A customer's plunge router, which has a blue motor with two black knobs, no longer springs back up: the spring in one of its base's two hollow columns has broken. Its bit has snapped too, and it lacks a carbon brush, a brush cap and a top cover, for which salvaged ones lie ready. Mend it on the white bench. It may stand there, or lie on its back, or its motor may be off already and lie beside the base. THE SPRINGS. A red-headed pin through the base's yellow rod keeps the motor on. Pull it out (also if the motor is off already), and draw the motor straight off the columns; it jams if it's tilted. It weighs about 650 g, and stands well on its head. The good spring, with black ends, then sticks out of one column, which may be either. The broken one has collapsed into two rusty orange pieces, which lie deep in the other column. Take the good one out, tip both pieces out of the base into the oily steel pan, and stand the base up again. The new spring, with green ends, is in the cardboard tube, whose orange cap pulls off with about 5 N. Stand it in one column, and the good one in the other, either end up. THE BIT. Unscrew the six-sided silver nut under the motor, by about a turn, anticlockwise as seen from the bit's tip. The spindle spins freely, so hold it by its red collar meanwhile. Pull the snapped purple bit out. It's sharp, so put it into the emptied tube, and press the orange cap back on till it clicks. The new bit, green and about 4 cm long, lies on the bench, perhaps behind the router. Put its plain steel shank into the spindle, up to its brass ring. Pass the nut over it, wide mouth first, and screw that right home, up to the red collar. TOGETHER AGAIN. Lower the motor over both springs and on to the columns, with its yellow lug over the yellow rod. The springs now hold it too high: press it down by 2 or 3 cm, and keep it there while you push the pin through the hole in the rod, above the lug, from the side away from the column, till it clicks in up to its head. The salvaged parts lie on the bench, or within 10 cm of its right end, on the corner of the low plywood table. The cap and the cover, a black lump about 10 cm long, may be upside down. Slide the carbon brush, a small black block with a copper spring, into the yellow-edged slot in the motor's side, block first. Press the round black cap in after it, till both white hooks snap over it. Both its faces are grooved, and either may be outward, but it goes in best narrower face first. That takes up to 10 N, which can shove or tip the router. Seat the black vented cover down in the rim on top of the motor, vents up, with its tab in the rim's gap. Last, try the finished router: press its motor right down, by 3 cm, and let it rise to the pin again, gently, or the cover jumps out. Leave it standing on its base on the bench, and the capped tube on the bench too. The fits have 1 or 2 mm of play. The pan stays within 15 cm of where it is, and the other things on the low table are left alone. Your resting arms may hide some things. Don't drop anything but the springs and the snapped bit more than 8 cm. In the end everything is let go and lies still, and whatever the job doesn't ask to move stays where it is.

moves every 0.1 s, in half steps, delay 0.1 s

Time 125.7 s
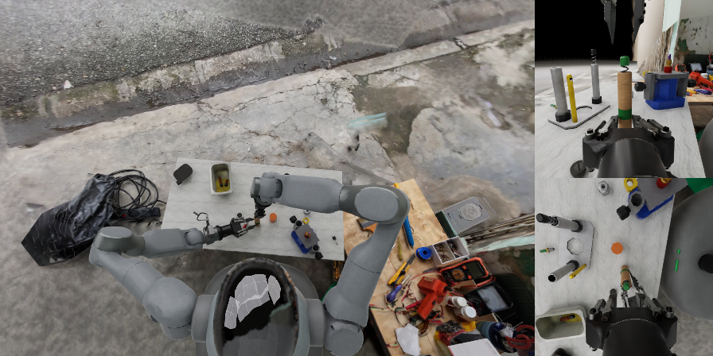C567 R490784326482598500501500400036e574661297 L493818326592520534535500406025e372730280

R502526499e467478498
R508520502
R503518501
R499516498
